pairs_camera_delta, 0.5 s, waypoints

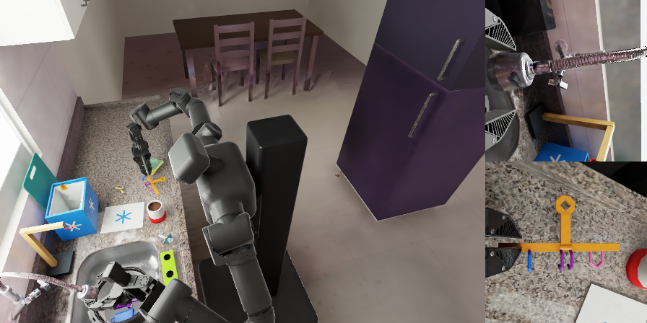R -514 64 1549, 17 91 38, -83 34 -44, 12. L -491 423 955, -92 17 36, 16 -68 72, 75. Camera 1164, 0 -73 -69

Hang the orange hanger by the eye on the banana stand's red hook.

R: position x=+1 y=-10 z=-29 rotation rx=-1.1 ry=+5.0 rz=-0.9 grip=-12 | L: position x=+21 y=-6 z=-4 rotation rx=+0.0 ry=+0.4 rz=+0.3 grip=-2
